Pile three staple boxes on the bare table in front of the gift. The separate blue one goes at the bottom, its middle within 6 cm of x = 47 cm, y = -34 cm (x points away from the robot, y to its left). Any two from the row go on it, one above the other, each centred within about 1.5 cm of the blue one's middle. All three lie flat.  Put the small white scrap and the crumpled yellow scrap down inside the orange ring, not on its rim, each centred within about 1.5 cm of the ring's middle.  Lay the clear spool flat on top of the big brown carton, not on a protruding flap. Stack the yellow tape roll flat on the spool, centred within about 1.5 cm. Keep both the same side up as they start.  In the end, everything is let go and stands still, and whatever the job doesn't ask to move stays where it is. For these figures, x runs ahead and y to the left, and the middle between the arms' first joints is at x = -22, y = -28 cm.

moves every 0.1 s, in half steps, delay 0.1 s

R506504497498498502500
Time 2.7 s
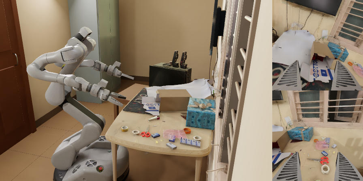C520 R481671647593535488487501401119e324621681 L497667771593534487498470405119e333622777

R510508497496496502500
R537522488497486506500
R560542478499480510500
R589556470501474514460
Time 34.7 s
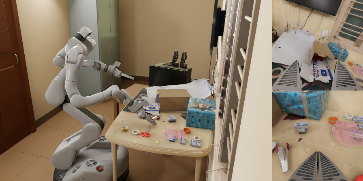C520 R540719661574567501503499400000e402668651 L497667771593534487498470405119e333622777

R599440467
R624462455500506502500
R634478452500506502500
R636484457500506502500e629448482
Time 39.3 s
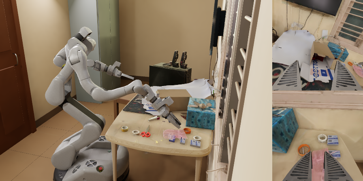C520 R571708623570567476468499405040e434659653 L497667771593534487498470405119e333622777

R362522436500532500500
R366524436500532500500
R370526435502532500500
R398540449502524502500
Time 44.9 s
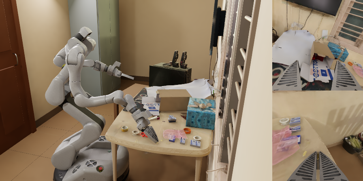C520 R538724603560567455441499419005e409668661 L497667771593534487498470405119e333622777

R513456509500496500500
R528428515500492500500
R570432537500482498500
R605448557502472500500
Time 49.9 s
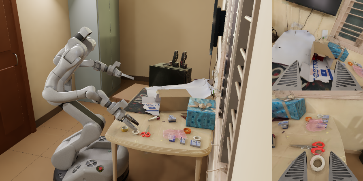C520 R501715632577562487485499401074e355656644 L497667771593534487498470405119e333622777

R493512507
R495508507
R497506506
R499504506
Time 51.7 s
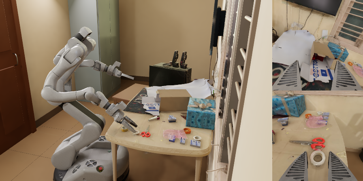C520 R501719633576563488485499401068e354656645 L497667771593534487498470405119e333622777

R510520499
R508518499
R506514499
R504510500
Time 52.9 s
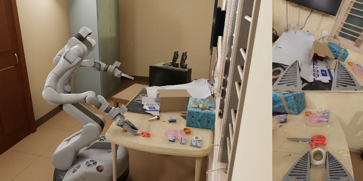C520 R502724633577563488486499401050e355656645 L497667771593534487498470405119e333622777

R500500500500500500495
R500500500500500500495
R500500500500500500495
R500500500500500500506
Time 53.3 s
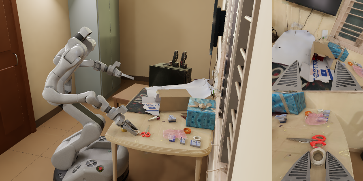C520 R502724633577563488486499401050e355656645 L497667771593534487498470405119e333622777

hold
hold
R500494500
R500486500
R507456513500498498500
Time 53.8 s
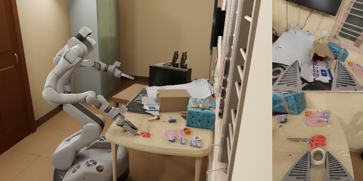C520 R502723633577563488486499401050e356657645 L497667771593534487498470405119e333622777

R517428526
R536410556500494496500
R554400577499490494500
R563404598501486494500
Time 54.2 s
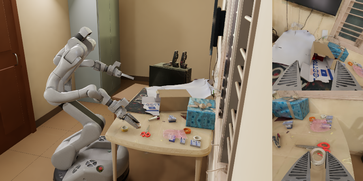C520 R507709643578562491490498401050e362660646 L497667771593534487498470405119e333622777

R569408601501486492500
R574414605501486492500
R576418607499486492500
R578422608499484494500
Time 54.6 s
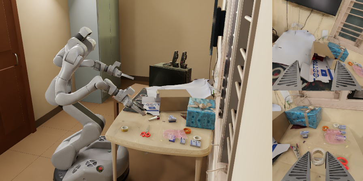C520 R520694664580560499500498400050e381667652 L497667771593534487498470405119e333622777

R580426610501484494500
R580436612502486496500e625504543
R579444616502486496500e621494525
R582450612500484496500
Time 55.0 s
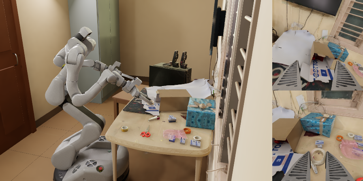C520 R533684688581559508511499401050e404669661 L497667771593534487498470405119e333622777

R582456612500484498500
R581466618500484500500
R581474620500484500500
R581480618500484500500
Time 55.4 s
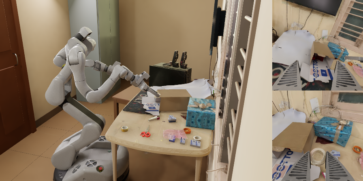C520 R548680712578560518523499403050e424664668 L497667771593534487498470405119e333622777

R583484618500484500500
R581490614500486502500
R580494612500486502500
R566510593498488502500
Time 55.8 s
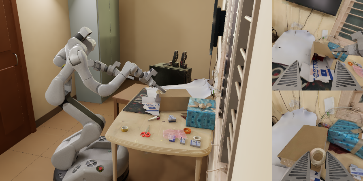C520 R562681736574562526534499406050e439656673 L497667771593534487498470405119e333622777

R554522569498492500500
R530530535
R513532509500500500500
R504524498
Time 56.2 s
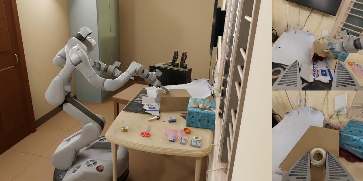C520 R569688745573562528537499407050e445651675 L497667771593534487498470405119e333622777

R500514498e507498487
R500506500e507498487
hold
hold
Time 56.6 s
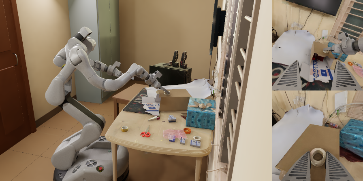C520 R569689745573562528537499407050e446651674 L497667771593534487498470405119e333622777

hold
hold
R498502500500498502518
R498500500500498502518
R500498500500500500511
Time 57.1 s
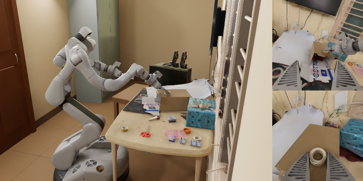C520 R569690745572563528537499407065e446651673 L497667771593534487498470405119e333622777

R500498502
hold
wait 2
R498490502
R498484502
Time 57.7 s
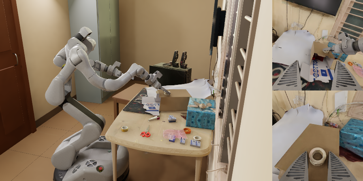C520 R569689744573563528537499407066e445651673 L497667771593534487498470405119e333622777

R480464484502502498500
R466444463502504496500
R437456434502508496500
R416472412502510498500
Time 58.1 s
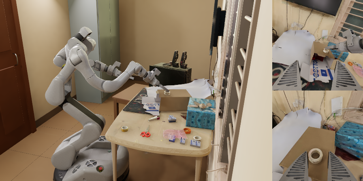C520 R563680737576560526533498406066e440655672 L497667771593534487498470405119e333622777

R401494404502512498509
R399504402502512498509
R399516402502512500505
R401522400500512500500
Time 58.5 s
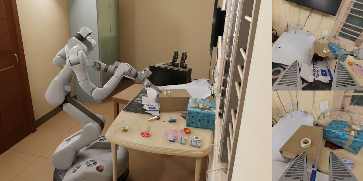C520 R545678717579558520524499403074e422664666 L497667771593534487498470405119e333622777

R399534402500512500500
R401540402498512502500
R403546400498512502500e369510444
R403550404500512502500
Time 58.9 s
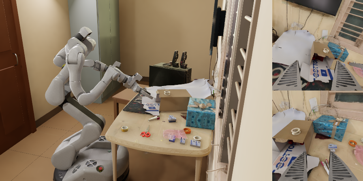C520 R527684697581558512516499401074e399668655 L497667771593534487498470405119e333622777

R401556406500512504500
R403558406498512504500
R403562406498512504500
R402564410499512506500
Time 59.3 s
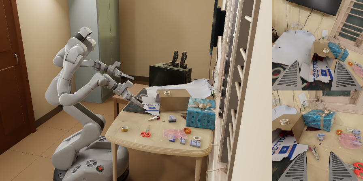C520 R510694678581558505506499400074e371662642 L497667771593534487498470405119e333622777

R402568412499510508500e363420464
R402570414499510506500e373412477
R403572418501512508500
R403574418501512508500
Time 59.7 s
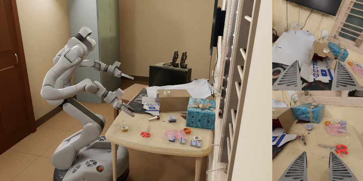C520 R493706660580561498498499400074e348647635 L497667771593534487498470405119e333622777

R422560430499508506500
R436550443499506506500
R462530464500504504500
R480516480
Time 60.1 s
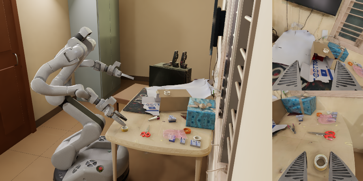C520 R481715649577563494493499400074e336636635 L497667771593534487498470405119e333622777

R493504491
R499500494
R501498494
R502498496
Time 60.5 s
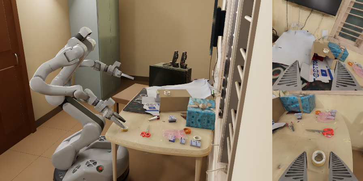C520 R479716648577564494493500400074e335635635 L497667771593534487498470405119e333622777

R502496496
R501496494
R503496494
R504496496
R504496498
R504496498
R504496498
R504496496
R504496496
R504496498
R504498498
R504498498
R504496498
R502498498
R502498498
R502498498
R502498498
R502498498
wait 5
R504506500498502500495
R508512497500502500495
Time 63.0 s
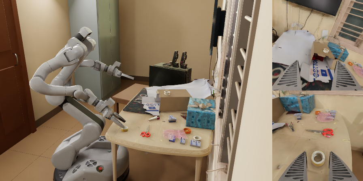C520 R480716647577563493492499400072e335635635 L497667771593534487498470405119e333622777

R510520501500500500495
R510524503
R509524505
R506522503
